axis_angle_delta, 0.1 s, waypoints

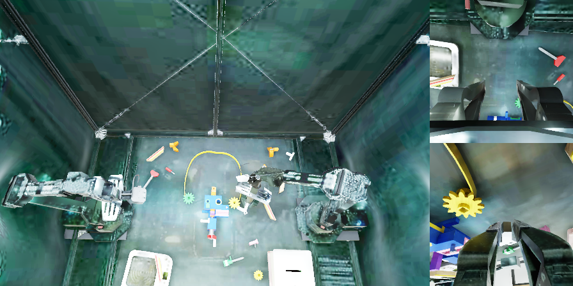R 48 -144 69, -35 15 -93, -41 -91 1, 10. L 1 336 276, 1 -8 -100, 100 2 1, 40. Camera -226 20 1231, 44 -2 -90, 1 -100 2

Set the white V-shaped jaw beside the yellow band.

right position: 4.2 2.5 0.5; rotation: 0.36 -0.17 -0.92 2.7; gripper: 0.0
left position: 0.1 0.0 0.0; rotation: 0.28 0.30 0.91 0.2; gripper: 4.1
